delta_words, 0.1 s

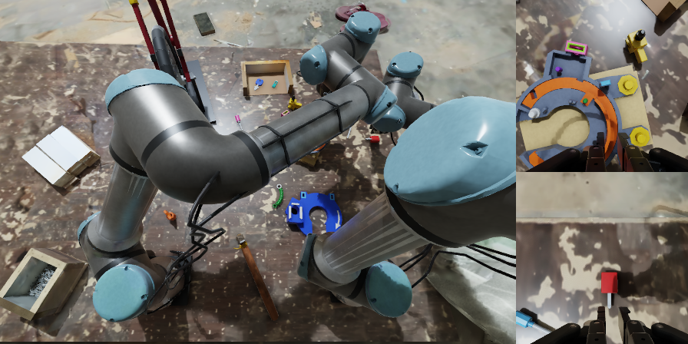R 462 695 446, 25 97 0, 1 0 -100, 18. L 246 635 477, 0 100 -1, 63 1 78, 18. Camera 780, 2 93 36, 100 -2 0

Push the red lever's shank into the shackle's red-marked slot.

R right 1 down 13 tipaway 0 open 1 L right 0 open 1
